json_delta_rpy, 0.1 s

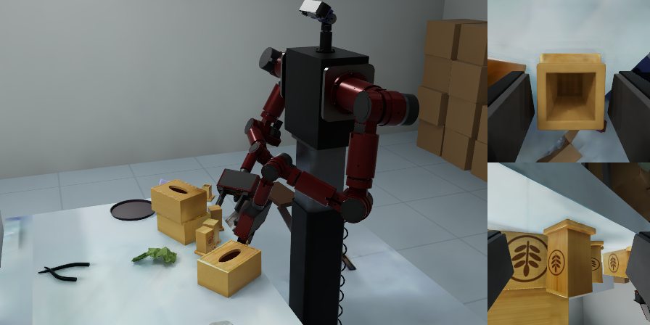R 365 -20 52, 61 55 -57, -67 74 0, 70. L 411 277 56, 23 -23 -94, -71 -71 0, 45. Camera 940 1743 901, -32 -88 -34, -94 34 0

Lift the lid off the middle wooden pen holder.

{"right": {"grip": 0.89}, "left": {"position": {"x": 0.4, "y": 0.1, "z": 15.4}, "grip": 0.57}}
